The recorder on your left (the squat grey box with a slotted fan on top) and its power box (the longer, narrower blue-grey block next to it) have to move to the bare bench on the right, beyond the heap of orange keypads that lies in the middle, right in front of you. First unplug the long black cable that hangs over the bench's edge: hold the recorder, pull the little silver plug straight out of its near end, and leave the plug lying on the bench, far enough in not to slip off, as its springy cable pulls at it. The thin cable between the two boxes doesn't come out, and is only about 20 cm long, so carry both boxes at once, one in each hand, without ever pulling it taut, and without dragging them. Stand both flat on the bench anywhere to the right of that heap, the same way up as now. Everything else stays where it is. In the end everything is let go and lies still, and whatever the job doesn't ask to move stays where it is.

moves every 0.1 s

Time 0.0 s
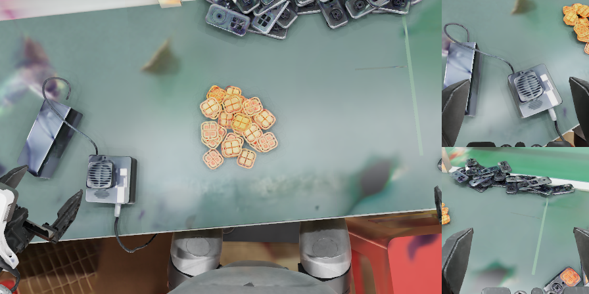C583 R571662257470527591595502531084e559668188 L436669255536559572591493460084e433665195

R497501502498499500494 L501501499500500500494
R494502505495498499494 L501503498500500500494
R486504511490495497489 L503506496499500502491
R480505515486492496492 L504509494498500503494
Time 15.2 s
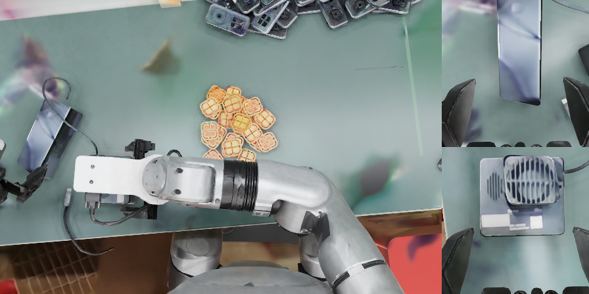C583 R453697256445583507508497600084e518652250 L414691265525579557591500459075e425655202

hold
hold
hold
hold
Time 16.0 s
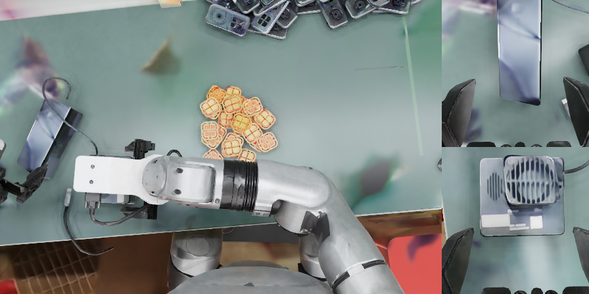C583 R453696256445583507508497600084e518652250 L414691265525579557591500459075e425655202

hold
hold
hold
hold
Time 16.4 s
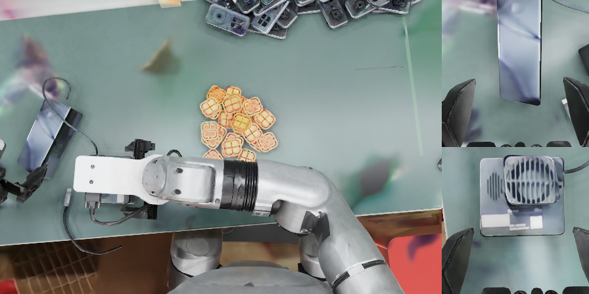C583 R453696256445583507508497600084e518652250 L414691265525579557591500459075e425655202

hold
hold
hold
hold
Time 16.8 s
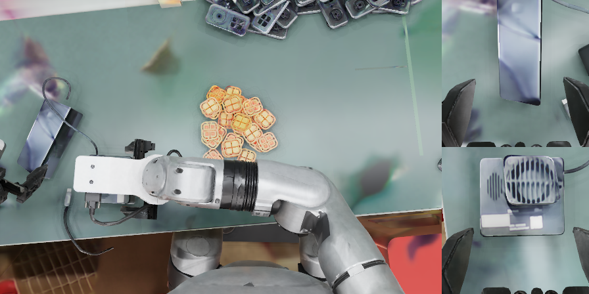C583 R453696256445583507508497600084e518652250 L414691265525579557591500459075e425655202

hold
hold
hold
hold
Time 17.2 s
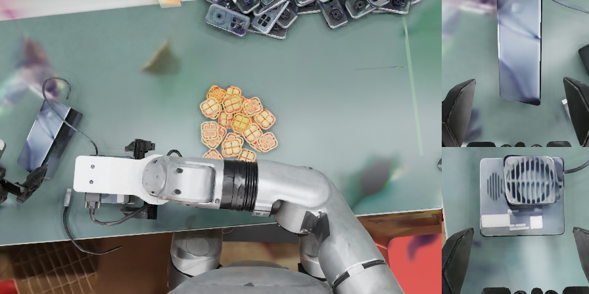C583 R453696256445583507508497600084e518652250 L414691265525579557591500459075e425655202

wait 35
R500501500 L501503501
R499502500 L502506503500501500500
R498503500 L503511507500502500500
R497505501 L503515509500502500500
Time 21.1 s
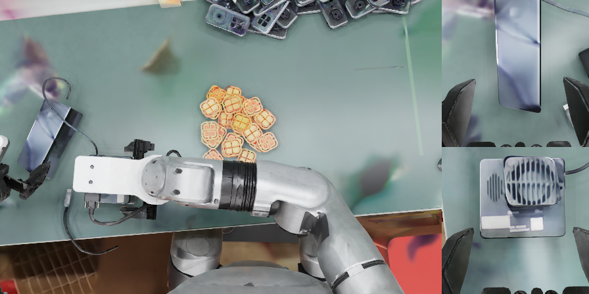C583 R452697256445583507508497600084e518652249 L415693267526578557591500458075e425656204

R496506501 L504517509
R495508501 L504518508
R493511501 L505518509
R492514502 L506519510
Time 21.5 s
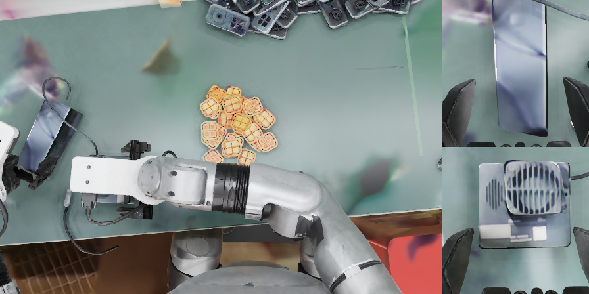C583 R450700256445583506508498600084e516652248 L417698271527578557590500457075e426659207

R491515503 L506518510
R492515504 L506518509
R495513504 L505515506
R497510503 L504511505
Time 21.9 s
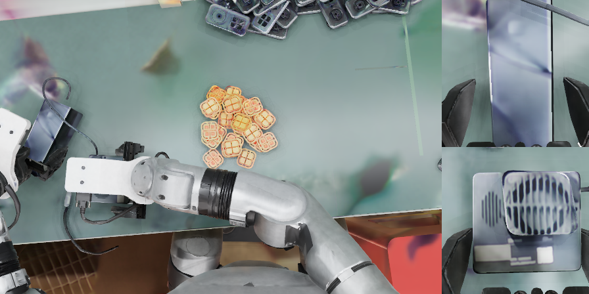C583 R447704256445583506508498600084e512652245 L418703274527578556590500457075e427661210

R499506502 L503507502
R500503501 L502503502
L502502501
L502501501
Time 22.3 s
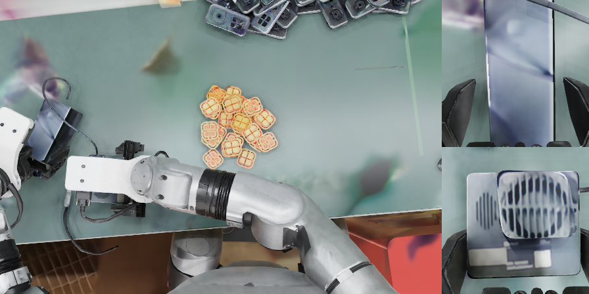C583 R447705257445583507509497600084e511652245 L418705274526579556590500457075e427661211

L502500501
L502500501
hold
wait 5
R500500500500500500460 L500500500500501500460
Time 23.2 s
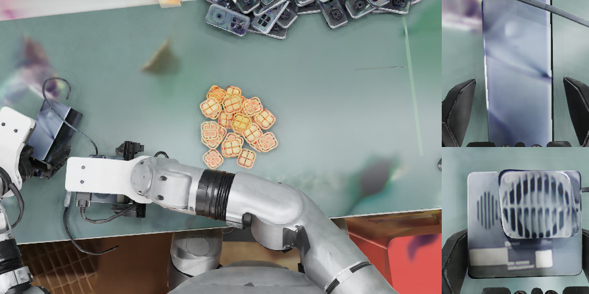C583 R447705257445583507508497600080e511652245 L419705274527579556590500457068e427662211

R500500500500500500460 L500500500500501500460
R500500501500500500460 L499501500500500500460
R500500501500500500460 L499501499499500500460
R500500501500500500460 L499501499499500500460
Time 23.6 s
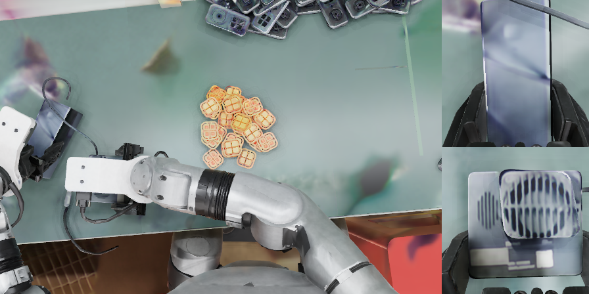C583 R447705257445583506508497600077e511652245 L419704275527578556590500456045e427662211

L499501499499500500460
L499500499
R500499500
R500495500 L499495499
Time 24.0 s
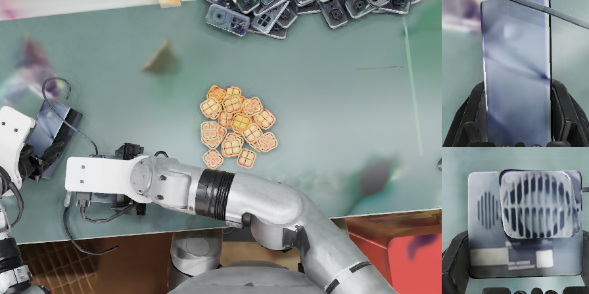C583 R447705257446584507508497600077e511652245 L419704275527579555590500456045e427661211

R500490500 L499490499
R499484499 L500484500
R498480499 L500478503
R499478499 L501473508504501499490
